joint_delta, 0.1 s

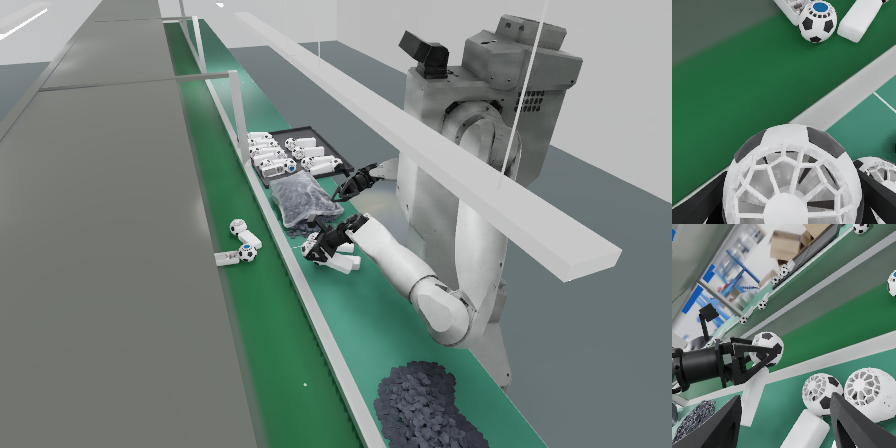R joints 46 -18 -14 128 -55 -26 34, 323 -215 188, 73 67 -9, 44 -57 -70, 55. L joints 21 45 -65 -125 69 26 -52, 435 15 125, 69 -32 -65, -39 -92 4, 69. Camera 471 1087 965, -9 -82 -56, -99 11 0

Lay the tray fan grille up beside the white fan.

R495511496503518487507501 L486504492505517518471460
